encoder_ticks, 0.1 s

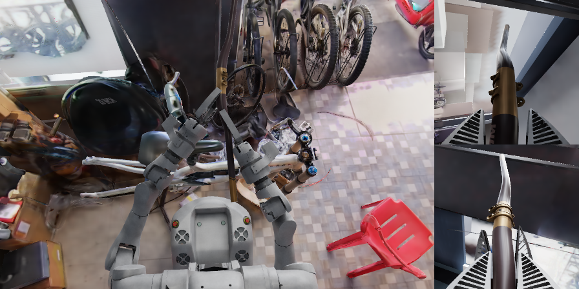R joints -95 -7 -3 -154 102 -16 -40, 519 -42 1568, 87 46 19, 27 -10 -96, 33. L joints 76 23 16 -129 -127 9 16, 583 -26 1592, 69 -63 36, -27 25 93, 57. Camera 18 7 2434, 42 -2 -91, -3 -100 1
965,1964,2014,293,3207,1864,1591,33,2910,2308,2225,586,599,2146,2230,57

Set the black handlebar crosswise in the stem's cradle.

965,1955,2044,289,3236,1856,1586,0,2910,2308,2225,585,599,2146,2230,58
